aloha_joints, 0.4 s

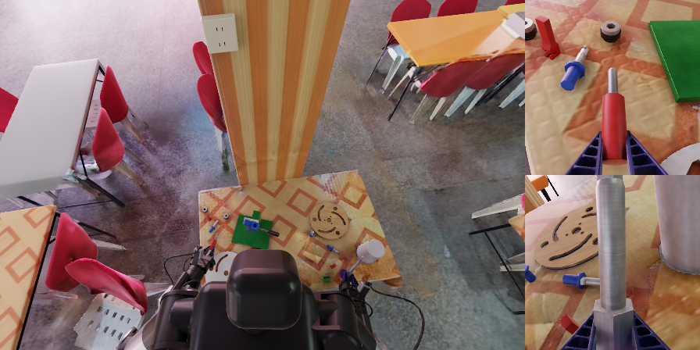R joints 42 -45 21 -93 -54 -38 -82, 172 -423 84, 92 -13 -38, -25 -92 -31, 27. L joints 20 42 -27 -94 45 -11 102, 300 258 47, 84 -29 -46, -30 -95 7, 20. Camera 37 -32 1314, 48 2 -88, 0 -100 -2
[0.345, 0.731, -0.472, -1.648, 0.784, -0.196, 1.787, 0.20, 0.731, -0.792, 0.372, -1.615, -0.940, -0.665, -1.424, 0.26]

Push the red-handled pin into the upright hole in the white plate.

[0.358, 0.735, -0.458, -1.670, 0.787, -0.185, 1.790, 0.00, 0.731, -0.792, 0.372, -1.615, -0.940, -0.665, -1.424, 0.00]
